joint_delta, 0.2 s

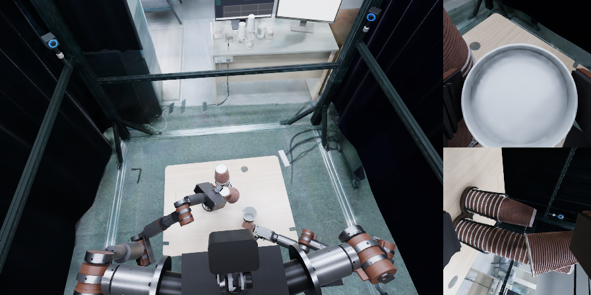R joints -109 56 52 -118 18 5 -106, 232 -107 234, 50 83 -26, -4 32 95, 72. L joints -103 -92 150 -121 1 80 -26, 384 -4 342, 37 -66 -65, -80 -58 14, 65. Camera -83 15 1514, 53 -2 -85, -8 -100 -3

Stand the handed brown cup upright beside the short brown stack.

R521530484500561489558501 L641508481527605274537497
